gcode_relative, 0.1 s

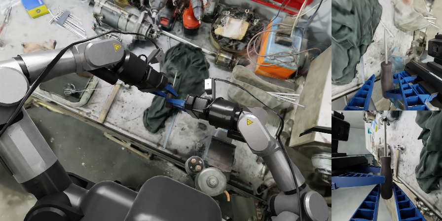R 385 99 188, -2 92 -39, 7 -38 -92, 24. L 408 113 190, 12 -67 -73, 13 -72 68, 45. Camera 141 10 996, 25 11 -96, 40 -92 0

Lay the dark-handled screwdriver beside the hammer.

T1 G91 G1 X0.0 Y0.0 Z0.0 A0.0 B0.0 C0.0 S0.0
T2 G91 G1 X0.0 Y0.0 Z0.0 A0.0 B0.0 C0.0 S0.0
